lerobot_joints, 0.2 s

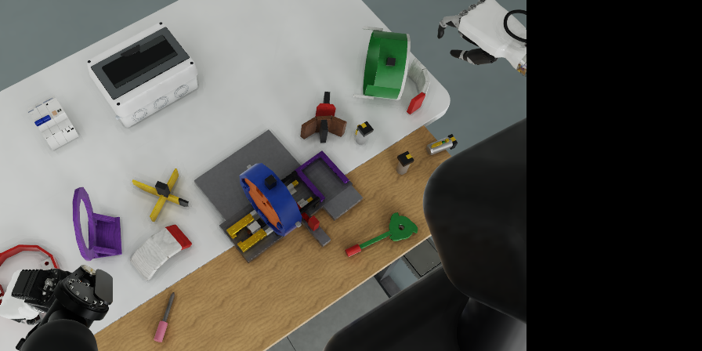R joints -13 -65 80 98 -100 -15 -5, 437 -396 265, 31 59 -74, 78 30 56, 31, tips -112 113 151, -125 168 165, -106 114 121, -122 112 104, -143 110 95. L joints -77 34 40 -63 15 17 29, 457 414 99, 25 -42 -87, 66 73 -17, 27, tips 48 113 187, 51 176 197, 52 125 145, 71 130 131, 93 133 126. Camera 27 244 1173, 36 -22 -91, -52 -85 0
{"right_j1.pos": -13.4, "right_j2.pos": -64.7, "right_j3.pos": 80.1, "right_j4.pos": 98.0, "right_j5.pos": -100.0, "right_j6.pos": -14.7, "right_j7.pos": -4.5, "right_grip.pos": 34, "right_thumb_x.pos": -111.8, "right_thumb_y.pos": 112.9, "right_thumb_z.pos": 151.4, "right_index_x.pos": -124.6, "right_index_y.pos": 167.8, "right_index_z.pos": 165.3, "right_middle_x.pos": -106.3, "right_middle_y.pos": 114.0, "right_middle_z.pos": 121.1, "right_ring_x.pos": -122.0, "right_ring_y.pos": 112.1, "right_ring_z.pos": 104.1, "right_little_x.pos": -143.3, "right_little_y.pos": 110.0, "right_little_z.pos": 95.2, "left_j1.pos": -77.0, "left_j2.pos": 33.9, "left_j3.pos": 40.0, "left_j4.pos": -63.2, "left_j5.pos": 14.9, "left_j6.pos": 16.9, "left_j7.pos": 29.1, "left_grip.pos": 29, "left_thumb_x.pos": 48.2, "left_thumb_y.pos": 112.7, "left_thumb_z.pos": 186.6, "left_index_x.pos": 51.3, "left_index_y.pos": 175.8, "left_index_z.pos": 197.3, "left_middle_x.pos": 52.4, "left_middle_y.pos": 124.8, "left_middle_z.pos": 144.7, "left_ring_x.pos": 70.6, "left_ring_y.pos": 129.6, "left_ring_z.pos": 131.2, "left_little_x.pos": 92.7, "left_little_y.pos": 133.1, "left_little_z.pos": 125.7}

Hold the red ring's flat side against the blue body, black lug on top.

{"right_j1.pos": -13.4, "right_j2.pos": -64.7, "right_j3.pos": 80.1, "right_j4.pos": 98.0, "right_j5.pos": -100.0, "right_j6.pos": -14.7, "right_j7.pos": -4.5, "right_grip.pos": 38, "right_thumb_x.pos": -111.7, "right_thumb_y.pos": 113.0, "right_thumb_z.pos": 151.4, "right_index_x.pos": -124.6, "right_index_y.pos": 167.5, "right_index_z.pos": 165.3, "right_middle_x.pos": -106.3, "right_middle_y.pos": 114.0, "right_middle_z.pos": 121.1, "right_ring_x.pos": -122.0, "right_ring_y.pos": 112.1, "right_ring_z.pos": 104.1, "right_little_x.pos": -143.3, "right_little_y.pos": 110.0, "right_little_z.pos": 95.2, "left_j1.pos": -76.9, "left_j2.pos": 29.0, "left_j3.pos": 47.0, "left_j4.pos": -58.4, "left_j5.pos": 20.3, "left_j6.pos": 17.2, "left_j7.pos": 26.2, "left_grip.pos": 34, "left_thumb_x.pos": 48.2, "left_thumb_y.pos": 113.3, "left_thumb_z.pos": 186.5, "left_index_x.pos": 51.3, "left_index_y.pos": 175.1, "left_index_z.pos": 197.2, "left_middle_x.pos": 52.4, "left_middle_y.pos": 124.8, "left_middle_z.pos": 144.7, "left_ring_x.pos": 70.6, "left_ring_y.pos": 129.6, "left_ring_z.pos": 131.2, "left_little_x.pos": 92.7, "left_little_y.pos": 133.1, "left_little_z.pos": 125.7}
